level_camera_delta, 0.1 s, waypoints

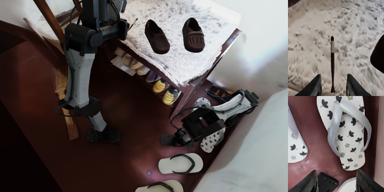R 435 717 221, 6 99 -11, 59 -12 -80, 45. L -77 350 522, 37 40 84, 91 0 -41, 30. Camera 871, 2 88 47, 100 -2 0

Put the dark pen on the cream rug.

R498502500499500502501 L500500500500501500499
